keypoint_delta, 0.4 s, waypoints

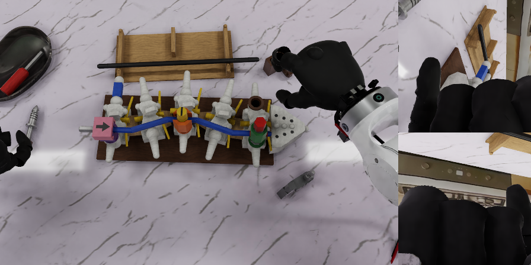R 127 559 305, -60 77 20, 2 26 -97, 29, tips -18 -122 208, -9 -157 202, -24 -125 103, -9 -127 94, 10 -120 89. L -354 624 230, -2 83 56, 96 -14 25, 29, tips -7 140 197, -1 170 190, -15 136 94, 0 135 82, 16 127 79. Camera 700, -2 93 36, 100 2 0

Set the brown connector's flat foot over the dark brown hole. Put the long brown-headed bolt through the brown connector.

R463523570600558477641546475t500500500 L486531483490475529495460547
